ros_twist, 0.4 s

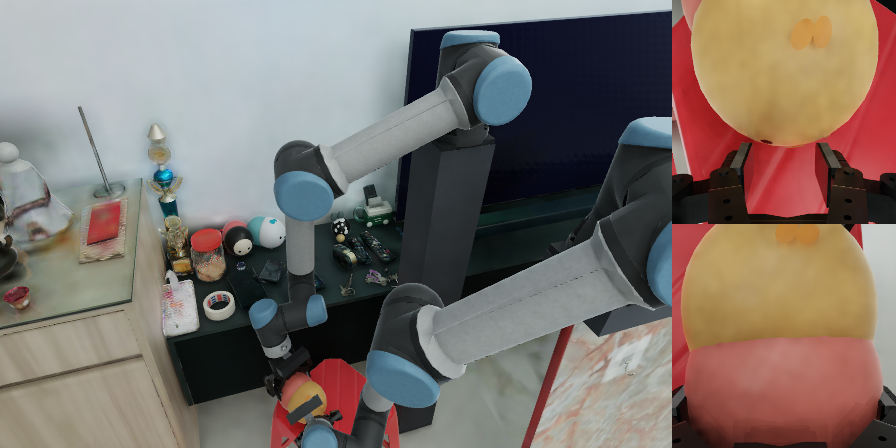R 451 -146 69, -20 21 -96, 89 44 -9, 85. L 412 -32 51, -14 -61 -78, -93 -18 31, 38. Camera 562 623 1212, -24 -77 -59, -96 29 0

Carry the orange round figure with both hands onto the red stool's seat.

right_twist: {linear: {x: 0.011, y: -0.013, z: 0.010}, angular: {x: 0.00, y: 0.00, z: 0.00}}
right_gripper: {position: 0.085}
left_twist: {linear: {x: -0.015, y: 0.039, z: -0.005}, angular: {x: 0.00, y: 0.00, z: 0.00}}
left_gripper: {position: 0.038}
